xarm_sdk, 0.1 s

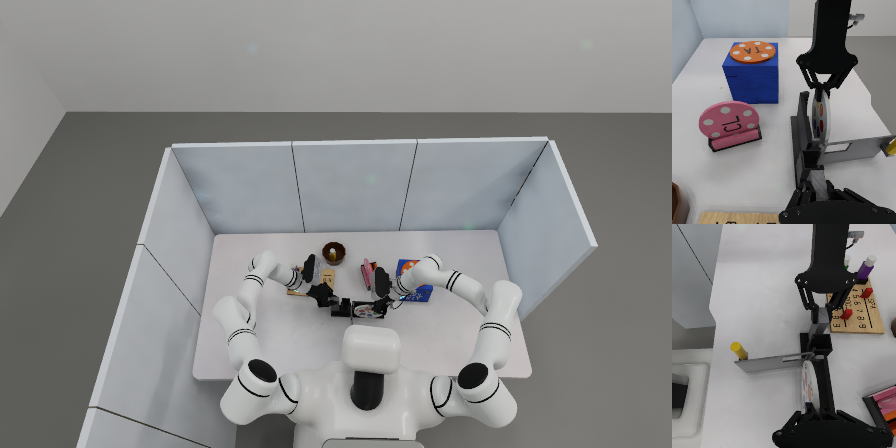R 352 -54 107, 1 41 -91, 100 -3 0, 6. L 386 86 88, -2 -66 -75, -100 3 0, 16. Camera -181 45 1381, 57 3 -82, 2 -100 -2
right.set_servo_cartesian([352.2, -54.0, 107.3, -179.9, -24.1, 88.1])
right.set_gripper_position(81)
left.set_servo_cartesian([386.2, 85.8, 88.0, 180.0, -41.0, -91.9])
left.set_gripper_position(219)

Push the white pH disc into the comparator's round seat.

right.set_servo_cartesian([358.0, -52.8, 106.2, -180.0, -24.1, 88.2])
right.set_gripper_position(0)
left.set_servo_cartesian([386.1, 85.8, 88.0, 180.0, -41.0, -91.9])
left.set_gripper_position(0)
